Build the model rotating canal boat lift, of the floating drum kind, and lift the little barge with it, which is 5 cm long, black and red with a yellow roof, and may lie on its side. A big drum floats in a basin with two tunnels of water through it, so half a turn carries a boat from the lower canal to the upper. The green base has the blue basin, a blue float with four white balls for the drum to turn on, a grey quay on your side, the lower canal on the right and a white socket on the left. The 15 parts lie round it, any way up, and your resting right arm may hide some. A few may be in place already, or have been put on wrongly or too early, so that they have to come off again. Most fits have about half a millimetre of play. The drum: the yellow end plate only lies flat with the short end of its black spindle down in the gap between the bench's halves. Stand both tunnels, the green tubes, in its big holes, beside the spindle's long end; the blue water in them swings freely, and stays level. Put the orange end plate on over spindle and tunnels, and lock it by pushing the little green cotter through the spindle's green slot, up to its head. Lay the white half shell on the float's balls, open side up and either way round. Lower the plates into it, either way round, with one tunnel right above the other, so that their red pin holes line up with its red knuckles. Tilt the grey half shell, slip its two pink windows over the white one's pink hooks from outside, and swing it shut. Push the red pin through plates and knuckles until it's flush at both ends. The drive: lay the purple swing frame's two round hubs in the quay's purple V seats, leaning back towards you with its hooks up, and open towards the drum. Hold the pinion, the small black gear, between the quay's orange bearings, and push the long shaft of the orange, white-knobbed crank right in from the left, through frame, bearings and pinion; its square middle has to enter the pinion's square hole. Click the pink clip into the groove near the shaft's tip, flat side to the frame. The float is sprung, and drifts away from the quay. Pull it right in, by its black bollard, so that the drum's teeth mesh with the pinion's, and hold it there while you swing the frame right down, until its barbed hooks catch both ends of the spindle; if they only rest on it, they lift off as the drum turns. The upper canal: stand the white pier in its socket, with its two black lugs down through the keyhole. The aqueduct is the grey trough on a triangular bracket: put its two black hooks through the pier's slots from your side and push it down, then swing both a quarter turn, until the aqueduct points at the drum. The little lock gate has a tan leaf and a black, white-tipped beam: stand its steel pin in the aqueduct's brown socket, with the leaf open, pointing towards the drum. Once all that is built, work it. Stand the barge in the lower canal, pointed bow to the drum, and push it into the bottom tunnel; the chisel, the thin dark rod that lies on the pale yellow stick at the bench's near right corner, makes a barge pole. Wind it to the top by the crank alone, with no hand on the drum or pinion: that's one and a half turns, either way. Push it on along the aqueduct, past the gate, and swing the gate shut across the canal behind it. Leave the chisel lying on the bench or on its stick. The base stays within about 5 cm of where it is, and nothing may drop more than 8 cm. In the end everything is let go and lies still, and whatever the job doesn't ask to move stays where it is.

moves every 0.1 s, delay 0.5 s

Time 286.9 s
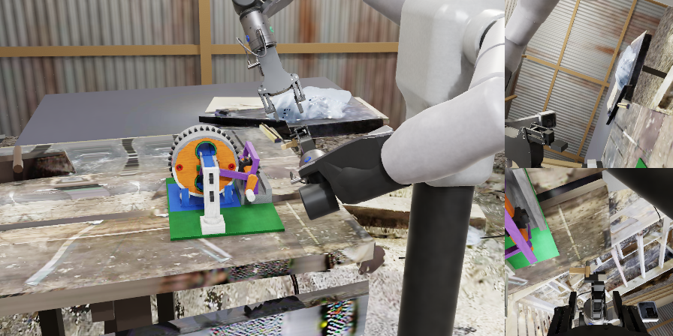C521 R519580537533584458594466505045e545500624 L526588534492493599535593509010e574547422

R504505497
R503505497
R504506496
R504506496
R504506496
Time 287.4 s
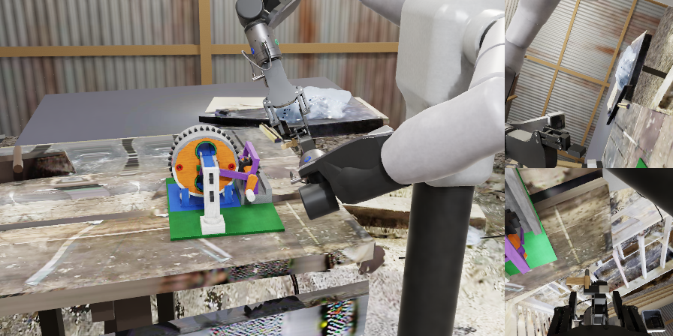C521 R522586535533584458594466505045e543503624 L526588534492493599535593509010e574547422

R504506497
R503504498
R502502498500500500460
R501500499500500500460
R501500499500500500466
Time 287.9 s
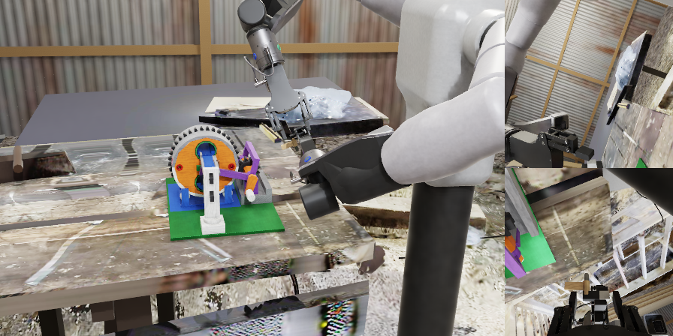C521 R523588533533584458594466505045e542504623 L526588534492493599535593509010e574547422

R501500499500500500467
R501500499500500500467
hold
hold
hold
